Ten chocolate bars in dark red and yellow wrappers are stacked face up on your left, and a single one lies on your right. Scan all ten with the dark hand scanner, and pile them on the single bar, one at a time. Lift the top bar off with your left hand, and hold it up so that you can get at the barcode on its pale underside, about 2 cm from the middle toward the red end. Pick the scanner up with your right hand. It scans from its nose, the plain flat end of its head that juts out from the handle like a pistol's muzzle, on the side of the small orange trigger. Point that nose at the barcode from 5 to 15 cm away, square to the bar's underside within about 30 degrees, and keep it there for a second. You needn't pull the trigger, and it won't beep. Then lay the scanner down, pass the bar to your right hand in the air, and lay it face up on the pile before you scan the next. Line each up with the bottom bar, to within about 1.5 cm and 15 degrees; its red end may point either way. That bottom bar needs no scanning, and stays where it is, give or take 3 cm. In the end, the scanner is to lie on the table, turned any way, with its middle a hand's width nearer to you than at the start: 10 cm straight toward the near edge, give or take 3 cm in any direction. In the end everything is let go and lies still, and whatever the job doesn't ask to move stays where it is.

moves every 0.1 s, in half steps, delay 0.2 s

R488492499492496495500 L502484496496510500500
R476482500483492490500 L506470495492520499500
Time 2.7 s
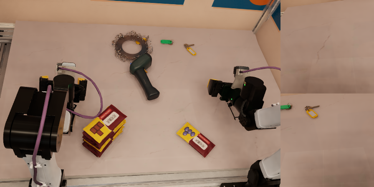C552 R609699423487537592599510511093 L463699410481536591598514514093

R448470504479490486500 L518446479492528497500
R425452510481488484500 L529426470494532497500
R439464507485492485500 L532440475494530499500
R446484497481496484500 L537458467490530501500
R446490495479500482500 L538474457484530501500
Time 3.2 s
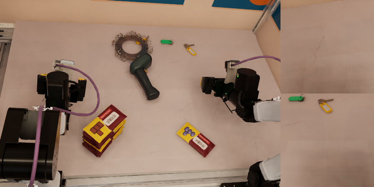C552 R599696424481547586598507518093 L465692406492539592599512504093

R440482501481498484500 L536474455486528501500
R431480506483498485500 L538464451490528499500
R435494504479500484500 L540466449490528499500
R440506501477502484500 L538470451490528499500
R436504499477502484477 L541470447490530501500
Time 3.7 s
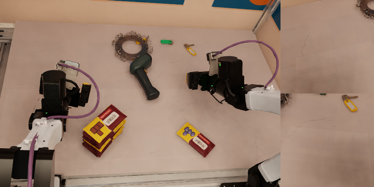C552 R584693423479557579597501525093 L471687398506545589599510488093

R434500500477502484477 L545472446488530501500
R440498501479502484489 L543472445490528499500
R438500501479500482500 L545472442490530499500
R436504497477500482500 L549476438490532499500
R440506497477500482500 L549478440492532499500
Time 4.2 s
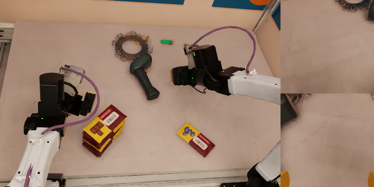C552 R568693424479568570595498530071 L477683388519550585596508474093

R436506495477498482500 L551478438492532499500
R436508493478498480500 L554478436490534499500
R440508495480498480500 L551478438492532497500
R445512491480498480500 L547478440494530497500
R459514490480500480500 L543484443494528497500
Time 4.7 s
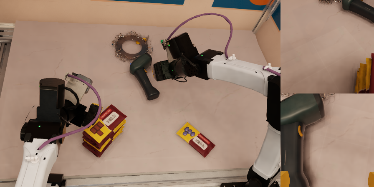C552 R551692425481577560593495536071 L484680377532555577591504460093

R467514491481500482500 L538484451494526499500
R475512490485502485500 L534482459496522500500
R481512488487502485500 L529482464498520498500
R489510489489502487500 L522482472502516498500
R493510491491500487500 L520482476502516498500
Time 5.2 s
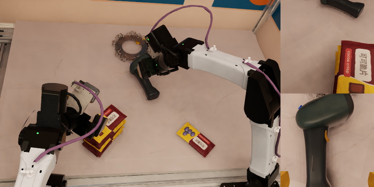C552 R540693425484584552592493539071 L490680369541558570586501449093

R495510494489500487500 L522482478502516498500
R490510495489498487500 L522484478502518498500
R486512495489498489500 L522482478502518498500
R487516489487496489500 L522482478504520498500
R489516487487496489500 L522482478504518498500
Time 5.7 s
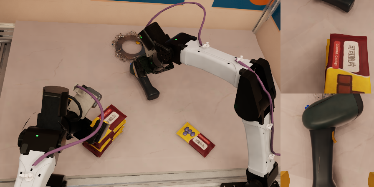C552 R537694425487586548591491540071 L492681365545560566583499445093

R493514487489498491500 L519478484506516497500
R497512486491498493500 L515478487506512497500
R499510484493498493500 L513478491506510499500
R497508488494498496500 L511478491506510499500
R497508490494498496500 L511478493506508499500
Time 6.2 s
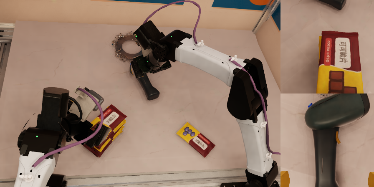C552 R536695425489588545590490541071 L494682363548561563581498441093

R497506490494498496500 L511478493506508499500
R497506492 L508480495506506499500
R499506494 L506486497504506498500
R500504496 L504494498
hold
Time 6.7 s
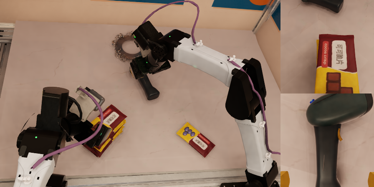C552 R535695424491589544590489542071 L495679363550559563579499439093

hold
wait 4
L502514500
L506528501
L510552503
L512576505
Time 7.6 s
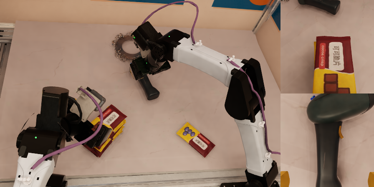C552 R535696424491590543590489543071 L496679362552558563577499437093

L507578509500494502500
L505564514504490500500
L500540518508490501500
L496528518508488499500
L492516517508488499500
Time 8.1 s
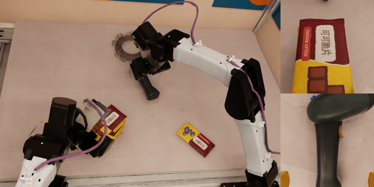C552 R535696424491590543590489543071 L499691360554561558575497434093

L493512513506490499500
L495510512504492500500
L493512509502492500500
L493512507502492500500
L493514507500492500500
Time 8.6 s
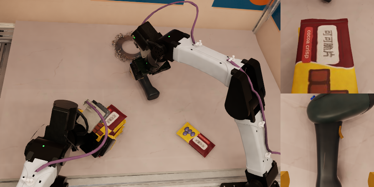C552 R535696424491590543590489543071 L499692362553559561576499435093

L496512506500494500500
L498506504500496500495
L498502502502498500495
hold
hold
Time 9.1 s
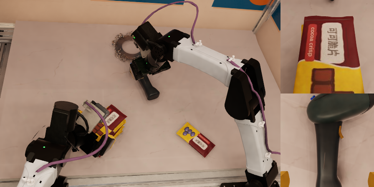C552 R535696424491590543590489543071 L498694363551559562577499437091

hold
hold
L500500500500500500495
L500500500500500500495
hold
hold
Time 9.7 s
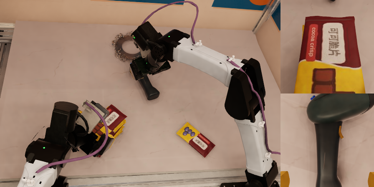C552 R535696424491590543590489543071 L498694363551558563578500437086

hold
hold
L500500500500500500495
L500500500500500500495
hold
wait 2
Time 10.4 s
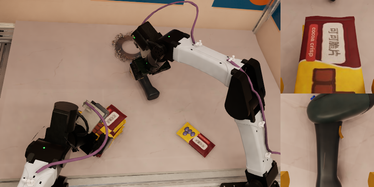C552 R535696424491590543590489543071 L498694363551558563578500437081

hold
L500500500500500500460
L500500500500500500460
L500500500500500500460
L500500500500500500460
L500500500500500500460
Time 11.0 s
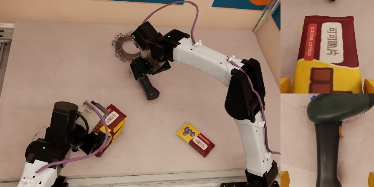C552 R535696424491590543590489543071 L498694363551558563578500437066

L500484502
L500470504
L499456512495498492490
L500444518490498481490
L502440522485498469490
L506444519479500460490
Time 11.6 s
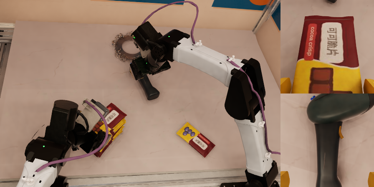C552 R535696424491590543590489543071 L498692364551558563578499438066

R502500498 L513442517478502454490
R504500496 L516440519478504450490
R506502497 L518438522478504448490
R508504495 L518436524481504446490
R511506493 L518432530485504446490
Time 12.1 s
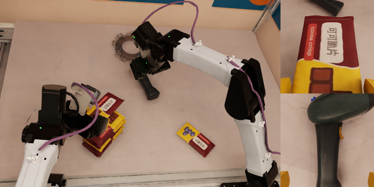C552 R535696424491590543590489543071 L496686369559555559580474445066

R513510491500500500500 L515428533487502447490
R513508491 L513426537489502447490
R511504491 L511426537489502447490
R506490495 L509428539487502447490
R506486497 L509426539489502447490
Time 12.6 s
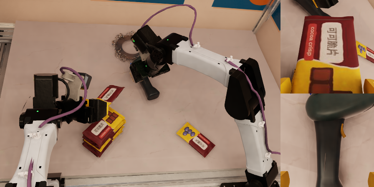C552 R536700423492590542590488543071 L498681375571546554570443456066

R508486495 L508438529493504459490
R509488493 L506442527495504463490
R509486493 L504444526495504465490
R509484493502502502500 L502448528495502467490
R509484493 L502454522498502476490
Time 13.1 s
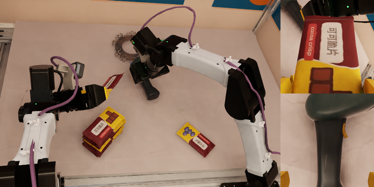C552 R536701423491590543590489543071 L499675380578533553555424465066

R509484493 L502458520500504480490
R511486493 L500464520502504482490
R511486493 L500468522500504482490
R509484493 L500468522499504484490
R504478498 L498470518499506486490
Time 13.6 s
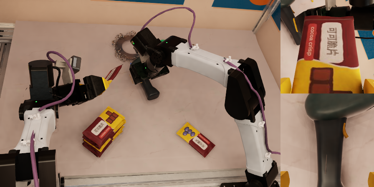C552 R536702423492590542590489542071 L499672384581525553545416471066

R500476500 L499474514501506488490
R500482502 L499472510505506492490
R502488500 L499472508506506495490
R502488500 L499474506506506497490
R502488500 L498476504506506497490
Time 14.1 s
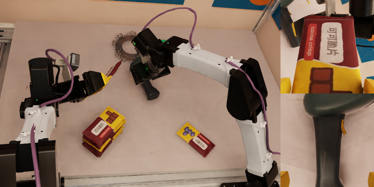C552 R536701422491590543590489542071 L499671386582522553541413473066

R500488500 L498478504506506497490
R502490500 L498480504506504499490
R500494500 L500488502
L500494500
hold
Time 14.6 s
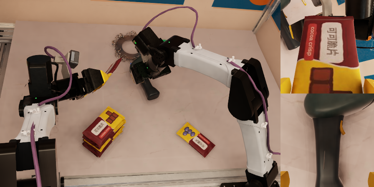C552 R536700422490590543590489542071 L499668387583519552539413471066

hold
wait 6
R501522506
R501542510
R501562516
R498578518
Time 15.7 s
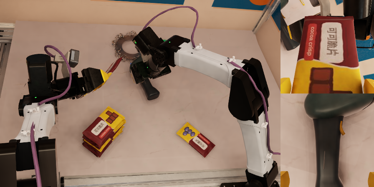C552 R536700423490589544590490542071 L499668387584519552538413470066

R496588524
R498600524
R498600518495498494500
R501590512495498494500
R501566508496498496500
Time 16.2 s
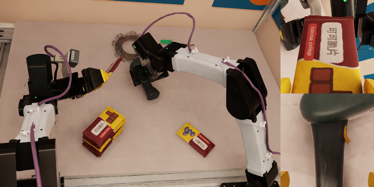C552 R536708425489588545591491540071 L499668387584519552539413469066

R502550504496496496500
R502546502496496496494
R504544502495498494494
R506544501495496494500
R506544501495496494500
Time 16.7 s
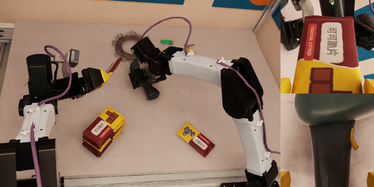C552 R535712426489588546591491540067 L499668387584519552539413469066

R506540499495498494500
R504530498494498496500
R502516496496498498494
R500504498498498500494
hold
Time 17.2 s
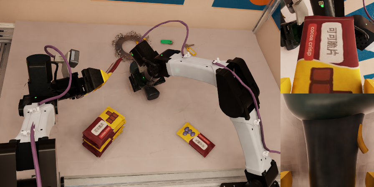C552 R536717426491589544590489541065 L499668387584519552538413470066

hold
hold
hold
R500496500500500500494
R500498500500500500494
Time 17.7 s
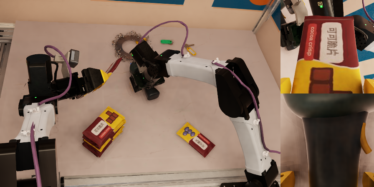C552 R536718426491590543590489542061 L499668387583519552539413470066

hold
hold
hold
hold
R500498500500502500460
R500498500500502500460
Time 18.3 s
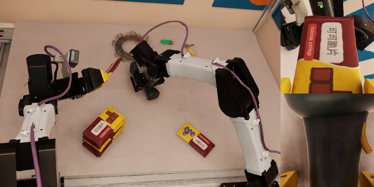C552 R536718426491590543590489542055 L499668387583519552539413470066

R500498500500500500462
R500498498500500500462
R500498498500500500462
R500486496
R501476494
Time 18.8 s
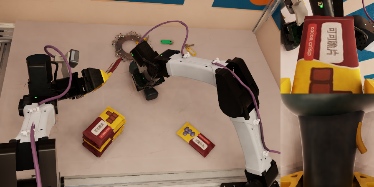C552 R536718426491590543590489542039 L499668387583519552539413470066

R503466488502490500490
R506456482504480500490
R508448477508466499490
R506440474510456501490
R500432480514448505490
R493426487517444510490
R489420493521444512490
R482414496525442514490
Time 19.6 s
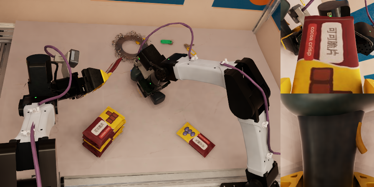C552 R541717419487591538579486560039 L499668387583519552539413470066

R478408500527442516490
R476408500529442519490
R478410498529442519490
R480412496527442518490
R478412494527440518490
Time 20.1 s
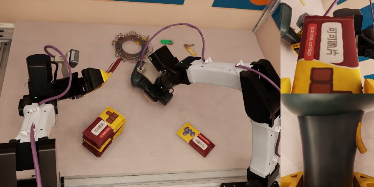C552 R544713414475591534555485582039 L499668387583519552539413470066

R478412494527440518490
R479414490527440518490
R479416486526440520490
R481418484526438520490
R481418482524438520490
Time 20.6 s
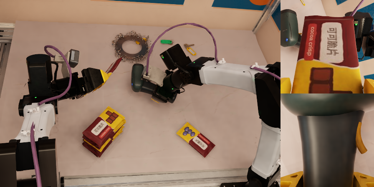C552 R546708410463589527527482595039 L499668387583519552539413470066

R481418482525438518490
R484422477523438518490
R489428467521438516490
R493432461517438513490
R496434457517438513490
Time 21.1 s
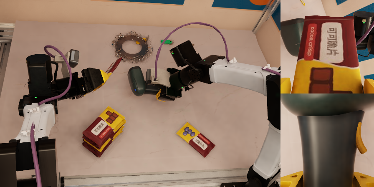C552 R546702407452585519495475597039 L499668387583519552539413470066

R498434458515436513490
R498432458515436513490
R496428457515436515490
R493422461517440517490
R489420467516446519490
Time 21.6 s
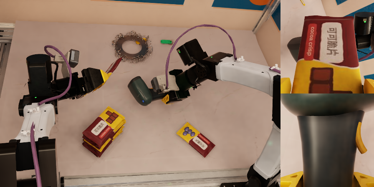C552 R549700401448585505463472589039 L499668387583519552539413470066

R489422469515452517490
R488428475511466517490
R488432477509472517490
R492436475507476517490
R492432475507478517490
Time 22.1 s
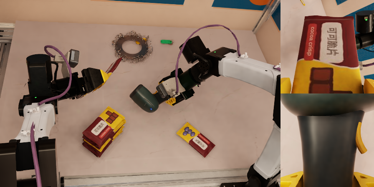C552 R550697397447585495442468575039 L499668387583519552539413470066

R492430475506478519490
R490430481506482519490
R487434485504488518490
R487438489505492516490
R487440489505494516490
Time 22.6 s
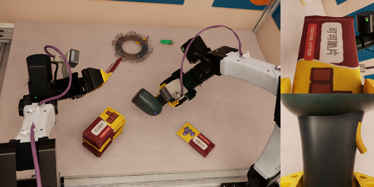C552 R551696395448585491435467568039 L499668387583519552539413470066

R487440491505494516490
R485440491505494516490
R487446493503494516490
R489466493501496512490
R495490494497498506490
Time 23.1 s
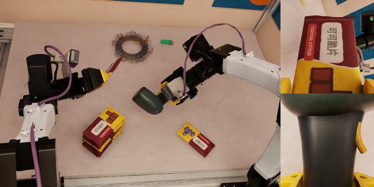C552 R551691394445583492435463566039 L499668387583519552539413470066

R500506496
R502508498
R502508500
R502508502
R502508502
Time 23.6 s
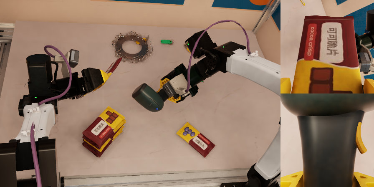C552 R549687393441580491436460566039 L499668387583519552539413470066

R502508500
R500508500
R500508500
R500508500
R500508500
R500508500
R500508500
R500508500
R500506500
R500506500
R500506500
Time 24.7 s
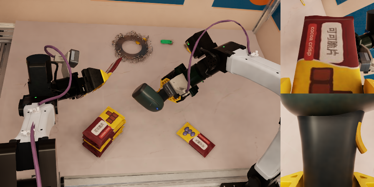C552 R550687393441580491436460566039 L499668387583519552539413470066

R500506500
R500506500
R500506500
R500504500
hold
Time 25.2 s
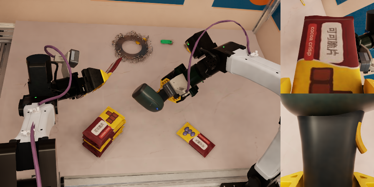C552 R550687393441580491436461566039 L499668387583519552539413470066

R499514508495506494490
R499530516489512489490
R497552530485516485490
R496562542485520483490
R495534540493516487490
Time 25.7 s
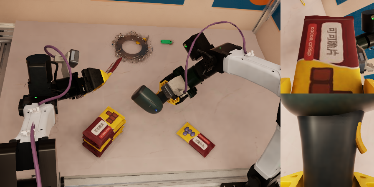C552 R550692393444582488436466569039 L499668387583519552539413470066

R492534543497516490490
R492538549497518490490
R492526545499514492490
R494542546497516488490
R496548546495518488490
